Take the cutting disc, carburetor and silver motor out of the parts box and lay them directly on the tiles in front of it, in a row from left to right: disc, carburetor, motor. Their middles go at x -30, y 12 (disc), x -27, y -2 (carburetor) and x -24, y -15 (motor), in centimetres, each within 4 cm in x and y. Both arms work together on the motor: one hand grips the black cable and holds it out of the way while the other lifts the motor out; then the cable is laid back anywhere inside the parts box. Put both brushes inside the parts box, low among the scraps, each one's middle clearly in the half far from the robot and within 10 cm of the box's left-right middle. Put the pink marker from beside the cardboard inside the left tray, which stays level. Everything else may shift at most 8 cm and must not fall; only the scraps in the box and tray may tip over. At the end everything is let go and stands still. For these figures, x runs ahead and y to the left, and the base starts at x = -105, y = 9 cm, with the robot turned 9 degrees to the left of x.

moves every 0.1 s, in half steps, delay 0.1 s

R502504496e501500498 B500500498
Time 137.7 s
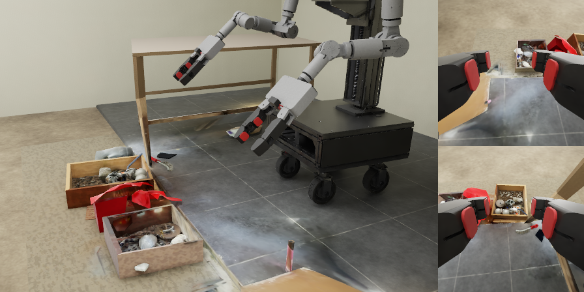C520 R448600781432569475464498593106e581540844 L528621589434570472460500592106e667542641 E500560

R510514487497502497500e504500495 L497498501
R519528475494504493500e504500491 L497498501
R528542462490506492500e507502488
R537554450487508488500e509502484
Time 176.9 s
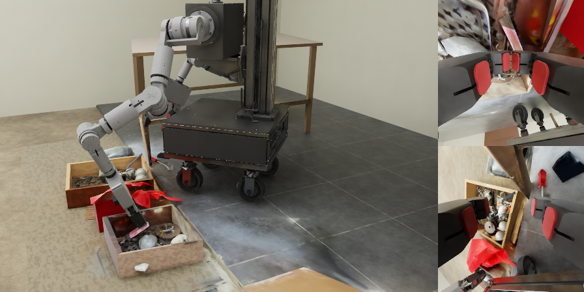C520 R407672800452587489573547550106e520604835 L420720618527591533459480589011e441587614 E500559

L500502500500500500507
L500500500500500500508
L498500501500500500509
L500502500500500500506
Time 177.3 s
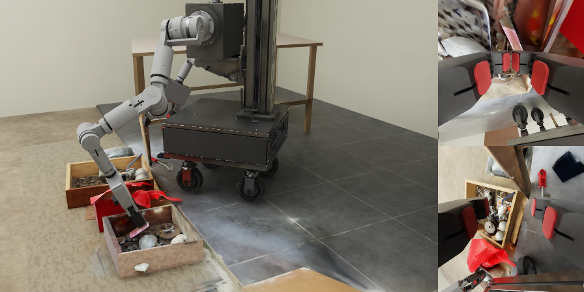C520 R407672800452587489573547550106e520604835 L420720618527591533459480589012e441587614 E500559

L500502500500500500505
hold
hold
hold
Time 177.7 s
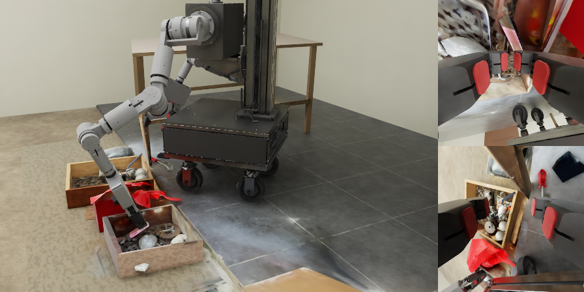C520 R407672800452587489573547550106e520604835 L420720618527591533459480589023e441587614 E500559

hold
hold
L500500500500500500505
L500500500500500500507
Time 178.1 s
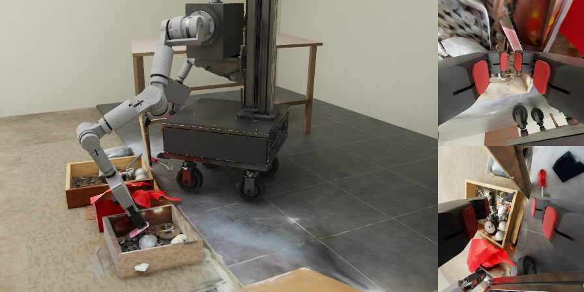C520 R407672800452587489573547550106e520604835 L420720618527591533459480589023e441587614 E500559

L500502500500500500506
hold
L500500500500500500506
L500500500500500500508
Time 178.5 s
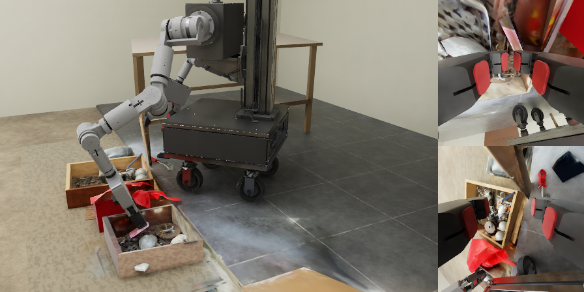C520 R407672800452587489573547550106e520604835 L420720618527591533459480589017e441587614 E500559

L500502500500500500511
L501502502500500500511
L500500500500500500511
L499498498500500500519
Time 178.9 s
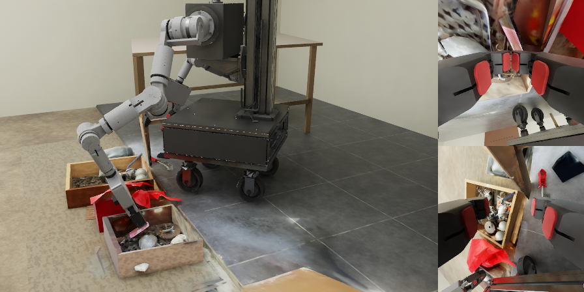C520 R407672800452587489573547550106e520604835 L420720618527591533459480589011e441587614 E500559

L500496500500500500519
L501460502500500500508
L500426500500500500508
L506408498496498508522
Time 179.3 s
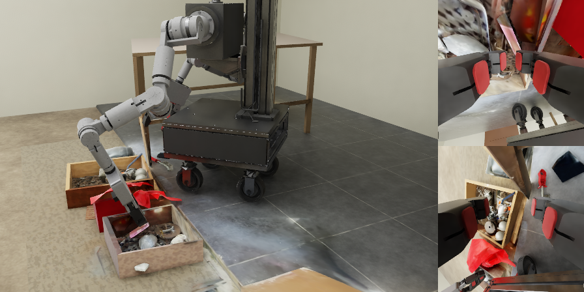C520 R407672800452587489573547550106e520604835 L420714619527591533459480589034e447587612 E500559

L506400498491494516524
L514400497485494520540
L512400498482498523540
L503442508490504514527
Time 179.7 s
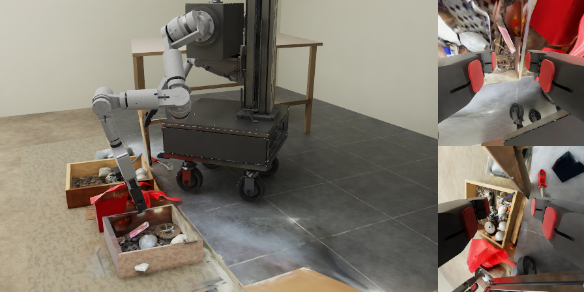C520 R408672800452587489573547550106e520604835 L419692619513596526459481589080e466587610 E500560

L493486517497510503534
L486496521498512501505
L484496522501512502500
L484496520501512502500
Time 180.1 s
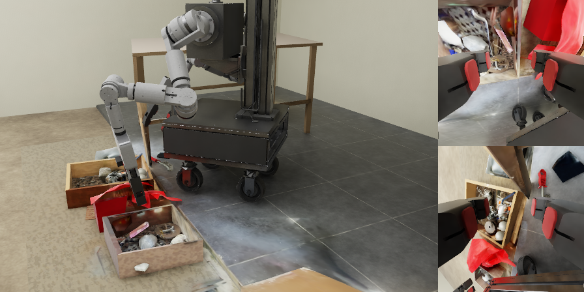C520 R407672800452587489573547550106e520604835 L417687622511597523466482592106e472588611 E500560

L485498518501510502500
L485498518499510503500
L484496522499512503500
L482496523501514502500
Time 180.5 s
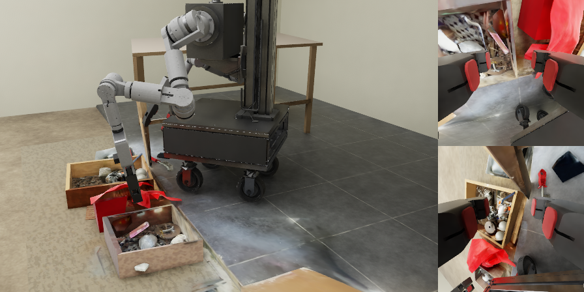C520 R407672800452587489573547550106e520604835 L414686627511597522474482595106e469588611 E500560

L484496520501512502500e480510509
L484496522499512503500e480512511
L485498520501510502500
L485498518501510502500
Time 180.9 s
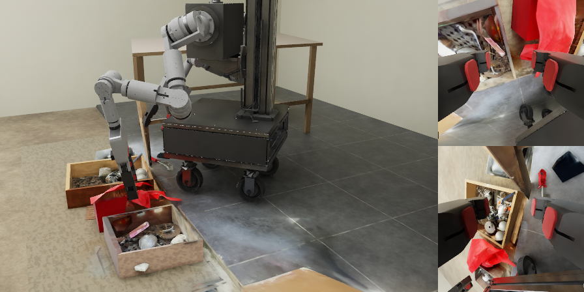C520 R407672800452587489573547550106e520604835 L411685632512597521483481597106e464589612 E500560

L484496520499512503500
L484496522499514503500
L484496522501512502500
L484496522501512502500
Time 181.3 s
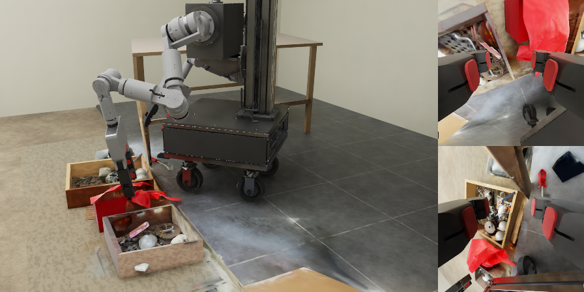C520 R407672800452587489573547550106e520604835 L407684636512597520492481598106e461589612 E500560

L485496520501510502500
L485498518501510502500e481510513
L484498520499512503500e477512514
L482496523499512503500
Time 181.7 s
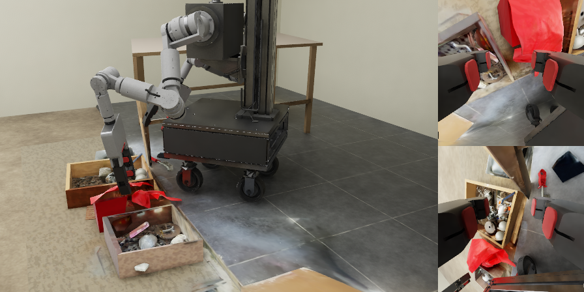C520 R407672800452587489573547550106e520604835 L404684640512597519500481598106e456590613 E500559

L482496523501512502500
L484496522501514502500
L485496518499512503500
L485498518499510503500
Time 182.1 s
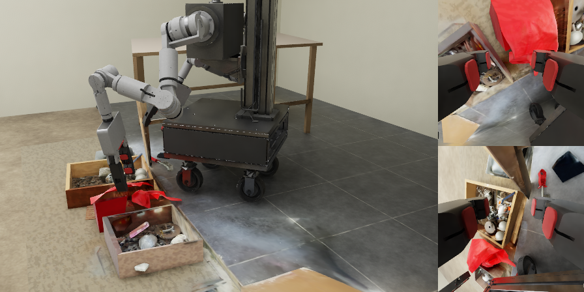C520 R407672800452587489573547550106e520604835 L401683645513598518510481598106e452590614 E500559

L484496520501512502500
L482496523501512502500e476508516
L482496523501512502500e478510518
L484496522501512502500
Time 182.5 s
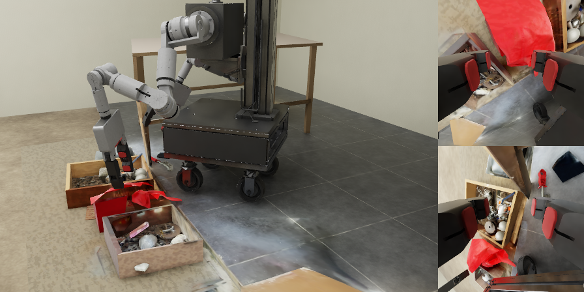C520 R407672800452587489573547550106e520604835 L397682649513598516518482597106e447590616 E500559

L485496520499510503500
L485498520499510503500
L484498520501512502500
L484496522501512502500
